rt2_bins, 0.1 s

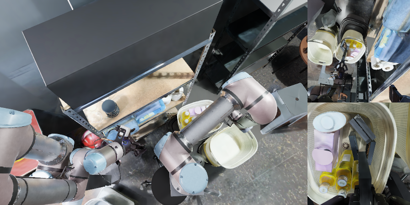R 409 -592 -369, -16 41 -90, -94 -33 1, 20. L 209 -87 92, 47 -56 -69, 77 64 0, 88. Camera 14 -145 1057, 36 -2 -93, -5 -100 0

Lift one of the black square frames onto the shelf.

0 131 128 135 127 128 125 254 128 128 128 128 128 128 1
